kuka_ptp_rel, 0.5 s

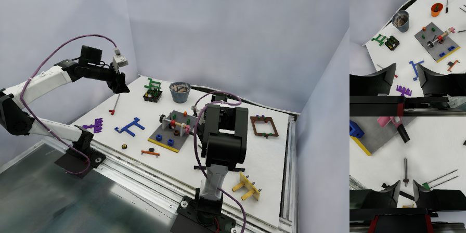R joints 16 85 54 -39 -15 -39, 276 -202 63, 23 34 -91, 84 -54 1, 38. L joints -8 51 57 -36 16 25, 279 237 259, 79 -38 -47, -53 -81 -24, 65. Camera -290 -340 692, 68 37 -63, 47 -88 -1

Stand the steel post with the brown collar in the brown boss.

R: PTP_REL {A1 0.09, A2 0.14, A3 0.08, A4 0.03, A5 0.02, A6 0.09}
R: GRIP(38.5)
L: PTP_REL {A1 0.72, A2 -2.28, A3 -1.24, A4 0.79, A5 1.15, A6 2.07}
L: GRIP(65.5)
